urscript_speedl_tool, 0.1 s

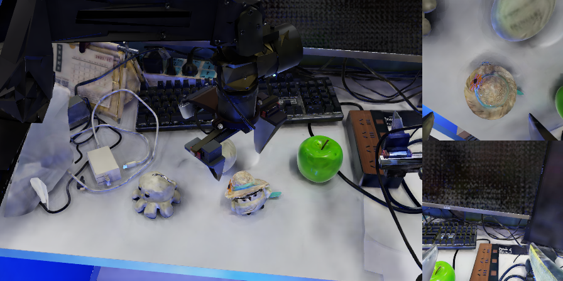R 297 350 447, 2 -9 100, 99 -11 -3, 88. L 43 460 478, 4 100 1, 75 -4 66, 87. Camera 565, 0 66 75, 100 0 0

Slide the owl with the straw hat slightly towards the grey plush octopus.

speedl(in_tool([0.000, 0.000, 0.000, 0.00, 0.00, 0.00]), a=5) # right
rq_move(0) # right
speedl(in_tool([-0.035, 0.066, 0.032, -0.01, -0.01, 0.36]), a=5) # left
rq_move(1) # left
